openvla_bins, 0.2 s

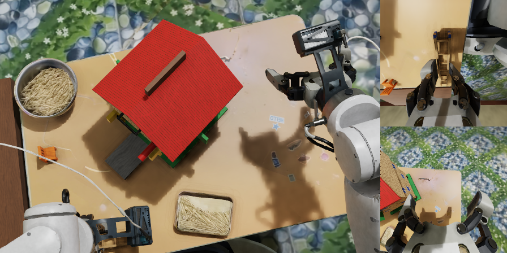R 195 -117 835, -26 -60 75, 95 -30 9, 126. L -175 221 903, 9 24 97, 15 96 -25, 26. Camera 949, 0 -25 -97

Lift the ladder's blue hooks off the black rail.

128 128 128 128 128 128 255 128 128 129 128 127 129 84
